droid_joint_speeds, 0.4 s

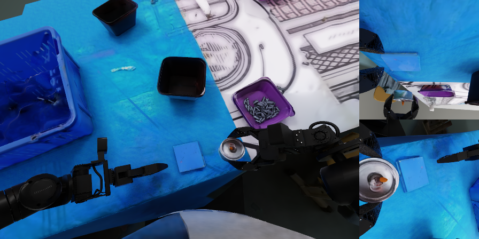R joints 20 -36 13 -126 15 20 69, 237 -90 80, -1 70 -71, 100 0 -1, 76. L joints 29 71 -30 -113 106 18 -19, 170 133 51, 27 -84 -47, 14 -45 88, 24. Camera 145 40 649, 32 7 -94, 5 -100 -6

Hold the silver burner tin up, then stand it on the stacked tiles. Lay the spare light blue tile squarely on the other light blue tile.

[-0.05, 0.08, 0.17, -0.03, 0.12, 0.11, -0.04, 0.62, 0.00, 0.00, 0.00, 0.00, 0.00, 0.00, 0.00, 0.73]
